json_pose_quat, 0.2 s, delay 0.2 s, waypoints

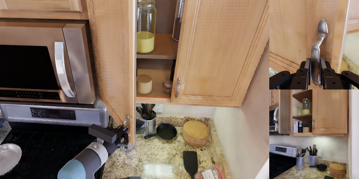R 425 86 601, 88 -39 -26, -40 -92 0, 12. Camera -120 -1 1214, 79 6 -60, 7 -100 0
{"arm": {"position": [0.425, 0.086, 0.601], "rotation": [0.125, 0.778, -0.162, 0.594], "gripper": 0.012}}

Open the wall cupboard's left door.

{"arm": {"position": [0.410, 0.118, 0.602], "rotation": [0.140, 0.774, -0.181, 0.590], "gripper": 0.000}}
